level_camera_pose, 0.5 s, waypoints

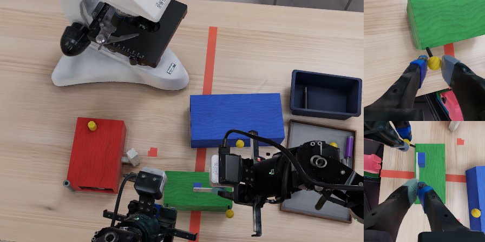R 62 737 154, -62 78 2, 4 0 100, 2. L -29 814 128, 32 85 41, 94 -22 -26, 16. Camera 890, 0 94 35, 100 0 0
R515684289438578502504500600002 L493704282532585541594478474016

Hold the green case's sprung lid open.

R515684289438578502504500600000 L494693299532585542594477474000
